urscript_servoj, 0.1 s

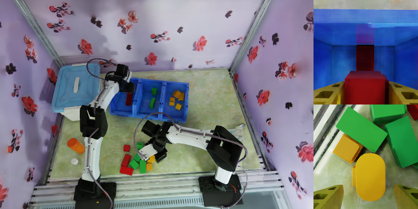R joints 56 102 67 -45 -18 -66, 150 15 59, -18 30 -94, 83 55 2, 55. L joints -15 137 123 -46 -1 -4, 564 152 88, 48 -11 -87, -19 -98 1, 42. Camera -105 -3 953, 53 -2 -85, -6 -100 -2
servoj([0.9810, 1.7831, 1.1694, -0.7867, -0.3118, -1.1477]) # right
rq_move(105) # right
servoj([-0.2637, 2.3868, 2.1413, -0.8034, -0.0181, -0.0754]) # left
rq_move(140) # left

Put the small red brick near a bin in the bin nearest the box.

servoj([0.9838, 1.8244, 1.1711, -0.7715, -0.3019, -1.1353]) # right
rq_move(104) # right
servoj([-0.2601, 2.4763, 2.2025, -0.7561, -0.0220, -0.0600]) # left
rq_move(255) # left
